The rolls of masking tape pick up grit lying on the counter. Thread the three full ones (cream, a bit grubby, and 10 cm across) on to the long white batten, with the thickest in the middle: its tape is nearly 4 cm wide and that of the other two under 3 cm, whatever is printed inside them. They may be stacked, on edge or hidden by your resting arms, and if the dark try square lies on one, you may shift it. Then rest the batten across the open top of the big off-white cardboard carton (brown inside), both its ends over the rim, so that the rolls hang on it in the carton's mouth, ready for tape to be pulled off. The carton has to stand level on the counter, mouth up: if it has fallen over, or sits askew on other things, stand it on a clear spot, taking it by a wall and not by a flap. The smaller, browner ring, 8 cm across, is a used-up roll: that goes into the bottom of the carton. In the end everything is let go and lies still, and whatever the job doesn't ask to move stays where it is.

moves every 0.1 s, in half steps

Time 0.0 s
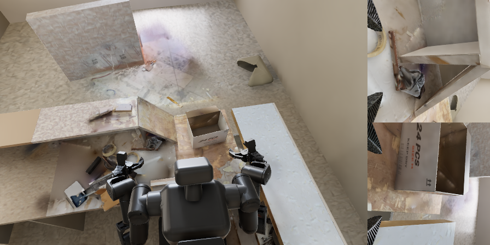C557 R577800401470559575593500537095e579790282 L414802387515558580599498483095e431790268

R486504499499492498460
R474508496498486493460
R441520490494468484460
R415530486489452477460
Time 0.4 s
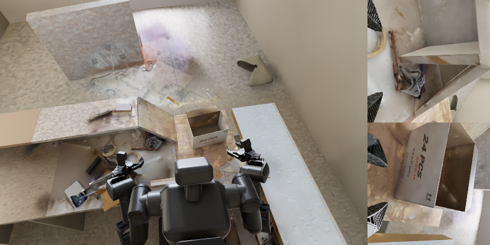C557 R568802399463563568585495552055e586787284 L414802387515558580599498483095e431790268

R395538483486440472476
R387540481487434468487
R383538482487432468495
R384536484487432468500
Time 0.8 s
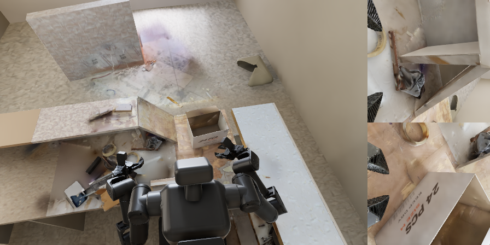C557 R544811394452578540551488585037e604779301 L414802387515558580599498483095e431790268

R385532489490432467500
R387530491490432467500
R388528496492432467500
R389526500493434468500
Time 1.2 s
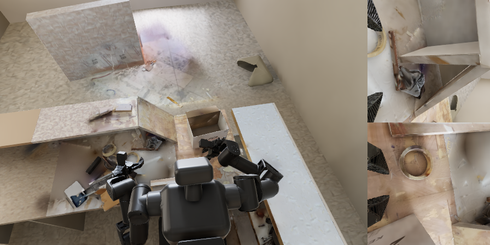C557 R521820389459591508503493600037e605770333 L414802387515558580599498483095e431790268

R395520501493440471500
R399516502494444474500
R428510507498460483500
R453504507500476490500
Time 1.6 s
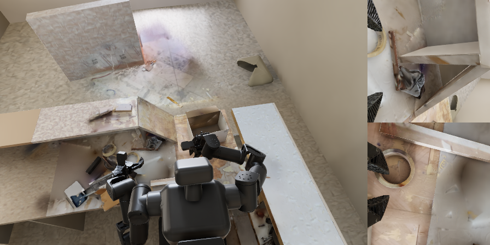C557 R505824388474596492469500595037e591765354 L414802387515558580599498483095e431790268

R481502504499490494500
R491498502
hold
hold
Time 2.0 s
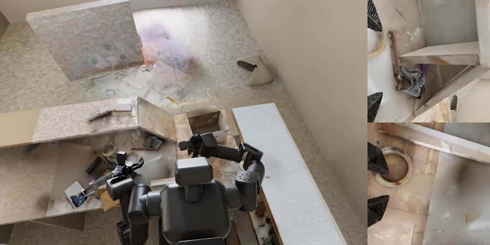C557 R503824389476597491466500594037e588765356 L414802387515558580599498483095e431790268

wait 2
R497518497
R493534496
R494550490
R494554490
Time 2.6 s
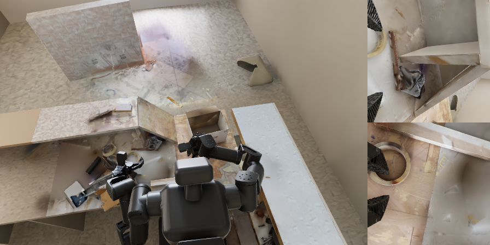C557 R502830389476597492466500594037e587767354 L414802387515558580599498483095e431790268

R496550491
R496542493
R497524495
R499510496
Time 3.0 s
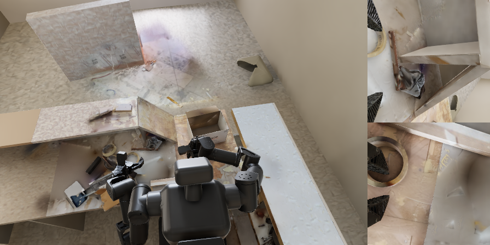C557 R501837388476597491466500594037e586770352 L414802387515558580599498483095e431790268

hold
hold
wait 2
R500500500500500500464
R500500500500500500464
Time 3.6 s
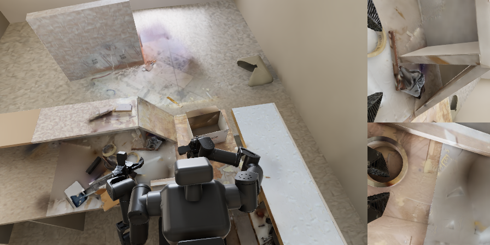C557 R501837388476597491466500594019e586770352 L414802387515558580599498483095e431790268

R500500500500500500473
R500500500500500500490
R500500500500500500490
R500500500500500500490
R500486500
R500472500
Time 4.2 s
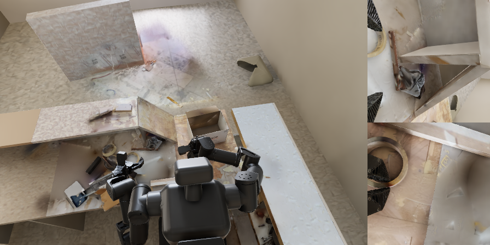C557 R501836387476597490466501594011e586769353 L414802387515558580599498483095e431790268

R506440508502502500490
R515416516
R533392535503506503490
R550382547502510500490
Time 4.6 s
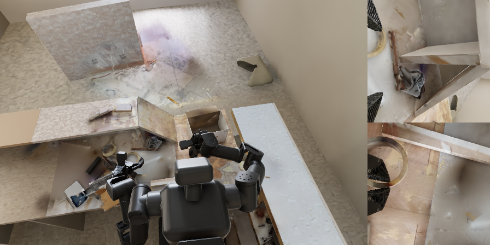C557 R506820390476597490469502595011e589763356 L414802387515558580599498483095e431790268

R559378553502514500490e546422532
R557376553504512501490e546412530
R561376562506514499490
R560378566506516499490
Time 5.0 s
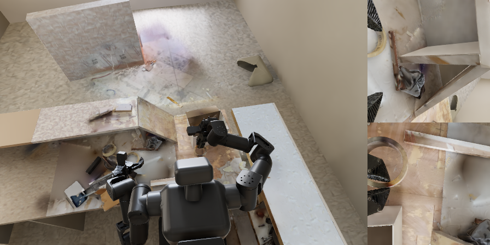C557 R517796399475597493477502597011e597748362 L414802387515558580599498483095e431790268

R550400582504522501490
R543418601504528501490e505426524
R528458616502534500490e480440532
R517482634504540499490
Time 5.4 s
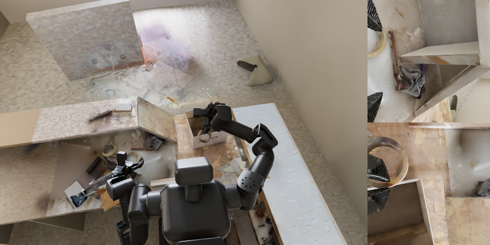C557 R525784421474597500499500600011e595737366 L414802387515558580599498483095e431790268

R501510622500538500490
R494522612500534500490
R494544577500522500490e448500520
R494562544498512500490e465512508
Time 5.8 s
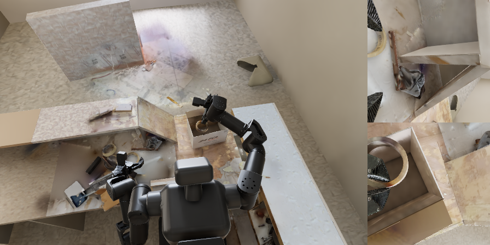C557 R525791441475597506519499598011e584737371 L414802387515558580599498483095e431790268

R500588516498506500490
R498610501
R498624491
R498622489
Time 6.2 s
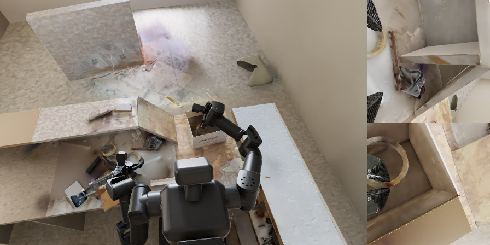C557 R525812443475597507521498598011e581746369 L414802387515558580599498483095e431790268

R498614489
R498606491
R498580493
R498556493
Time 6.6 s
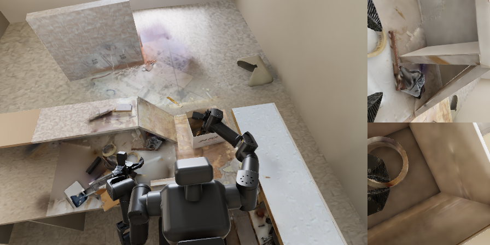C557 R525831442475597506521499598011e578754367 L414802387515558580599498483095e431790268

R499536498498500501516
R499530498498500501516
R500516498500502500514
R499506498500502500506
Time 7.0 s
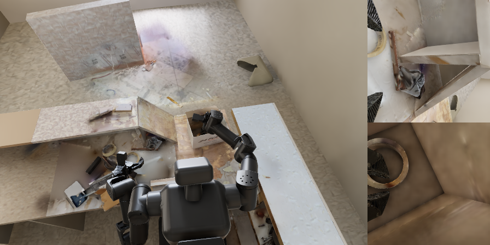C557 R525836442475597505521500598024e576756366 L414802387515558580599498483095e431790268

hold
hold
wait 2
R500484500
R500470500
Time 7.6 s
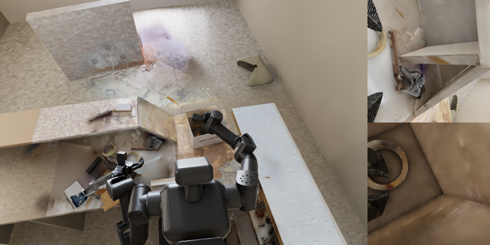C557 R525834441475597505521501598025e577755366 L414802387515558580599498483095e431790268

R500430502
R501402504
R500372508
R502360509
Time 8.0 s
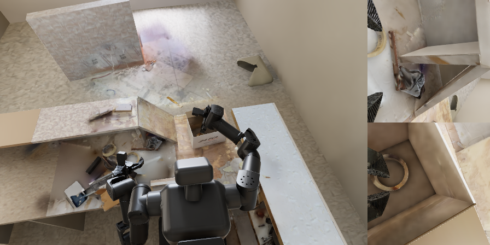C557 R525815440475597504522502598025e580748369 L414802387515558580599498483095e431790268

R502358511
R502366511
R499400496503498503540
R496428483503496505540
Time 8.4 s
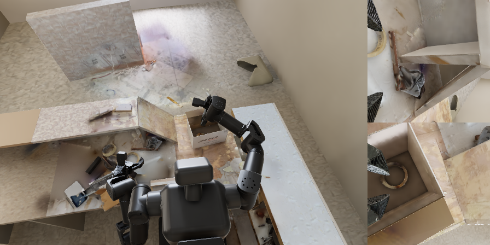C557 R524792440473596505521501598043e584738371 L414802387515558580599498483095e431790268

R485464441501492513532
R476484412502488519514
R473502382501486523505
R468508367500484525500
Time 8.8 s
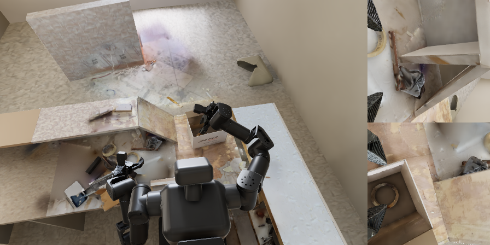C557 R518788421460592504512501599066e594744364 L414802387515558580599498483095e431790268

R468512359500482527500
R470520359500484527500
R472538361498486524500
R473554364497486522500
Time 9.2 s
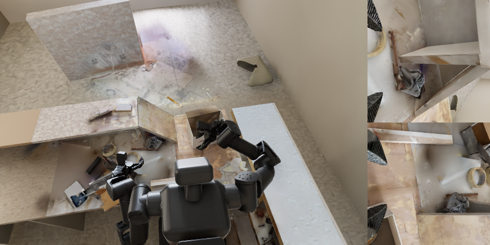C557 R511791395444583500500500600066e603760348 L414802387515558580599498483095e431790268

R478576371497488520500
R483592376496490516500
R487606382493490513500
R490612389495492511500
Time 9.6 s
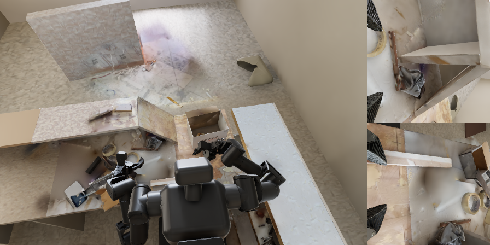C557 R506808374434575496493498600066e609772325 L414802387515558580599498483095e431790268

R493606400494494509500
R494596406492494508500
R499568436495496505500e510504432
R503548453e505502456
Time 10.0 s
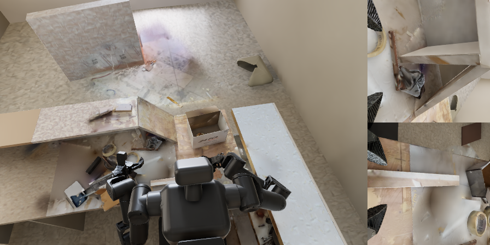C557 R505824359430571493489500599066e613773309 L414802387515558580599498483095e431790268

R499520479
R502508492
hold
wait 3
R499510498
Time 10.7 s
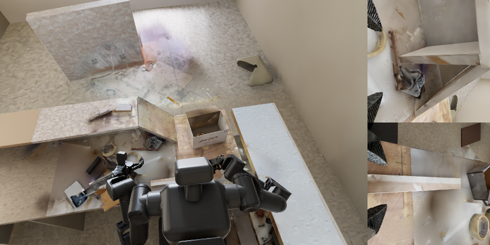C557 R505826357430571492489500599066e613773307 L414802387515558580599498483095e431790268

R495520497
R489534493500498502500
R485542492
R485546492
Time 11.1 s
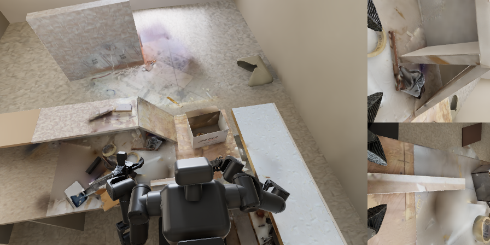C557 R503832357430571492488500599066e611775306 L414802387515558580599498483095e431790268

R483540494
R484530496
R488524499
R492512500
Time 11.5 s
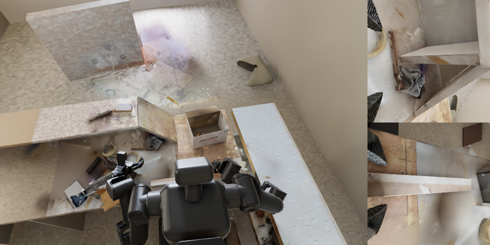C557 R501838356430571491488500599066e609777306 L414802387515558580599498483095e431790268

R496502499
hold
hold
R498500500500500500460
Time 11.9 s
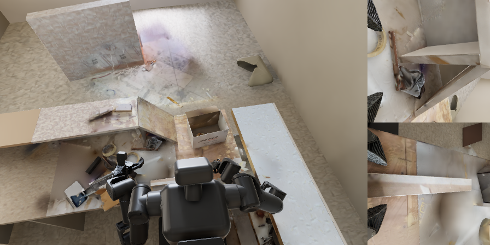C557 R501839356430571491488500599062e609777306 L414802387515558580599498483095e431790268

R498500500500500500460
R498500500500500500460
R500500500500500500460
R500500500500500500464
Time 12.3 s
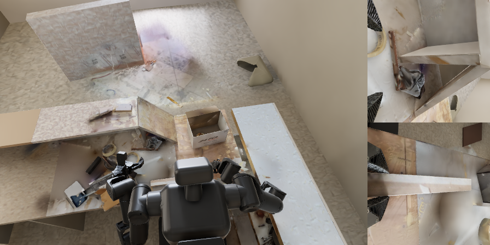C557 R500838356430571492488500599038e609777306 L414802387515558580599498483095e431790268

R500500500500500500464
R500500500500500500464
R500484500
R500470500
R504436515
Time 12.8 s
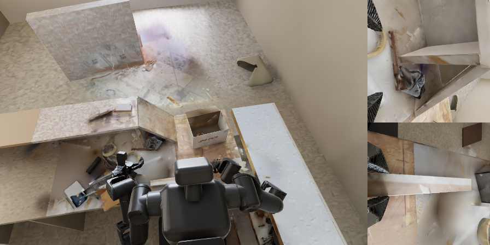C557 R501835356430571491488502599038e609777307 L414802387515558580599498483095e431790268

R509412531502498500490
R518392562504496501490 L485504503498498500460
R525384582504496501490 L470508505497498497460e471496507
R531380600506498501490 L431516514493494494460e451494525
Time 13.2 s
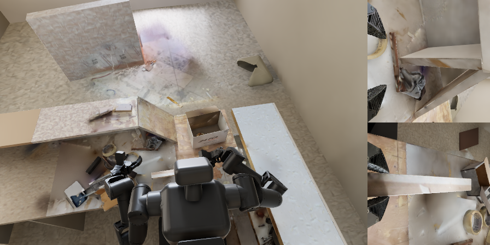C557 R505815366431571488486503599038e610774317 L410803388515559579599496484068e427790270

R529378600506496501490 L395524518489488493460
R531380600506498501490 L373528525488486491476
R529378600506498501490e486468585 L361532528488486491487
R530378598506498501490 L355532529488486491495
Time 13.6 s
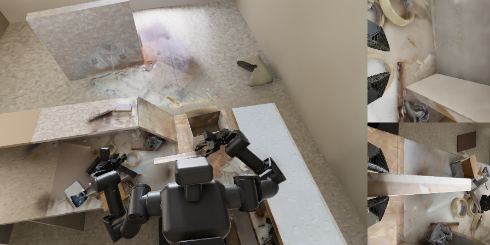C557 R512792383431571486482503598038e608768334 L384810392512566574599489493038e414786280

R528378597506498501490 L357532529486486488500
R530378596506498501490 L357532529486486488500
R530376596 L359530530486486488500
R527386585504498501490 L372530527488488491500
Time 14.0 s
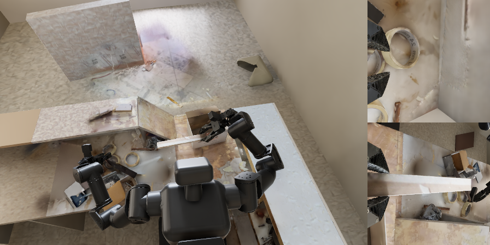C557 R518770401431571485481502598038e606757349 L356817397511572569598481504037e399778293

R523396575e500412560 L385526526490488491500
R514426553504498501490e507424539 L422518518492492492500
R517450539 L452508513495496495500
R508476518 L480502507
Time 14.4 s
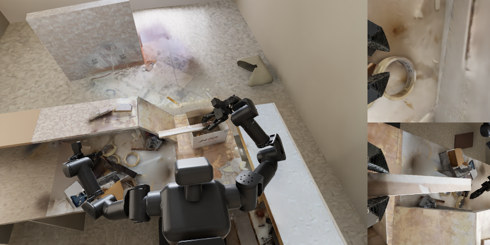C557 R521757410431571485480500598038e606745357 L341821400511575565597478510037e391770303

R501490506 L495500503
hold
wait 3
L498508508500498500500
L499518514500496502500
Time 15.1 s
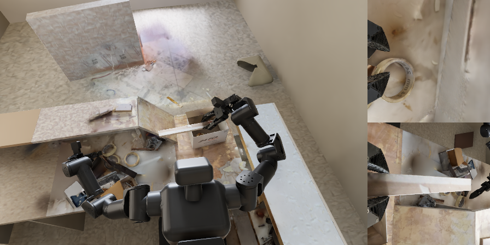C557 R521756411431571486480500598038e605745357 L341822402510575565597478511037e391769304

L503534523500494502500
L503544532501492502500
L505544532502494500500
L506538528
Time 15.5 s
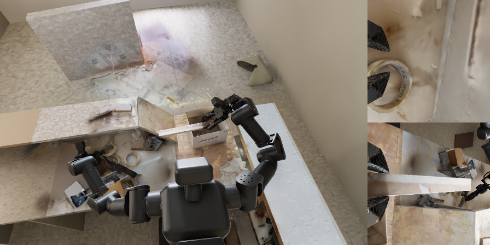C557 R521756411431571486480500598038e605745357 L341830407506574566597479514037e395772309

L504534526
L505534524
L505528520
L504522515
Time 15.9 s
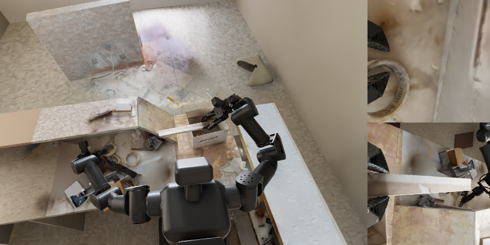C557 R521756411431571486480500598038e605745357 L342836412506574566597479515037e396771313

L502512511
L501506504
L500500500
hold
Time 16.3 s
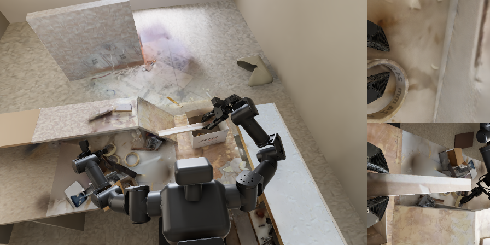C557 R521756411431571486480500598038e605745357 L342836413506574567597479515037e396771314

hold
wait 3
L498502500498500500463
L498502500498500500463
L500500500500500500473
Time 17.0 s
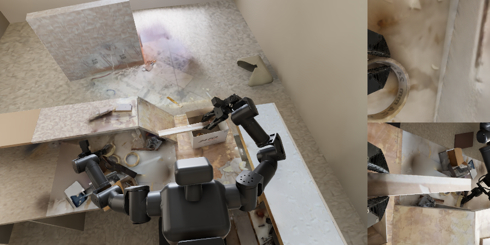C557 R521756411431571486480500598038e605745357 L342837413506575566597479515016e396771315

L500500500500500500486
L500500500500500500486
L500500500500500500486
L509488498
L515476496
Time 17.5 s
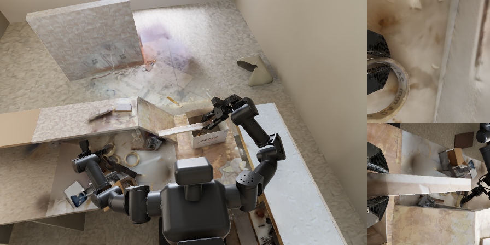C557 R521756411431571486480500598038e605745357 L343835412506575566597479515015e397772313

L536458488503498497490
L553446478502496490490
L577442461506494477490
L595442449510490467490
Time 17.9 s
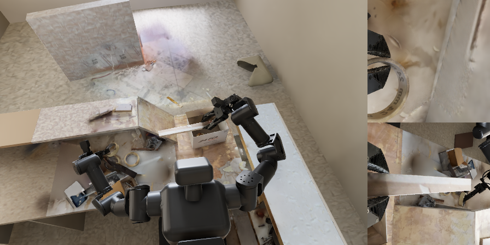C557 R521756411431571486480500598038e605745357 L356825406513572568592466518015e399777307

L604442443509488463490
L610438446510486459490
L611432459512486458490
L627424452510482451490e501506403
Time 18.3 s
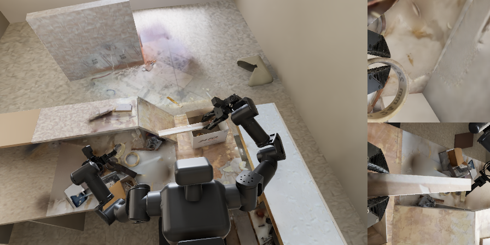C557 R521756411431571486480500598038e605745357 L373817400523564573581446522015e404782298

L659400454513480439490e529522412
L684378456513476429490e553532402
L704360457516474417490e573538384
L715346455516470409490e598542374
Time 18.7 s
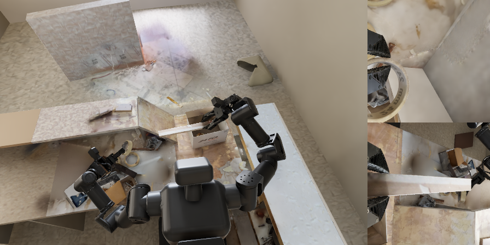C557 R521756411431571486480500598038e605745357 L392808402530553579568430521015e409784289

L724342451512468398490e626546372
L727348448509470393490e650544374
L726366450505474392490e668538382
L712388457503480402490e677524399
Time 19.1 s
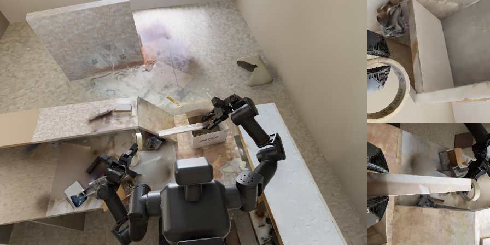C557 R521756411431571486480500598038e605745357 L425784398537526589518404520015e428791273

L658424476504490441490e631506435
L608438497505492470490
L569454502503496486490
L548468499e483490475
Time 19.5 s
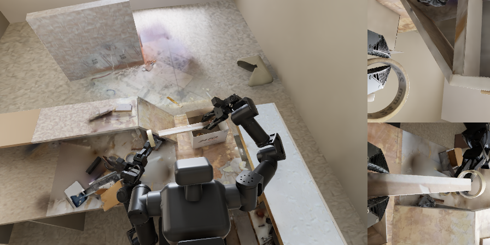C557 R521756411431571486480500598038e605745357 L445772397536515592495402518015e445791264

L518486502e475492486
L511496498
hold
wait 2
L515500499498506500490
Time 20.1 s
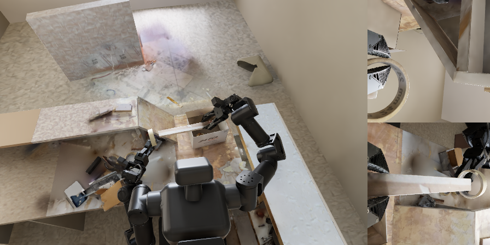C557 R521756411431571486480500598038e605745357 L447771397537516591496402519015e441790263

L529500501496512501490
L551496508496514499490e450494502
L569496515496512499490e453494505
L594498512498508501490
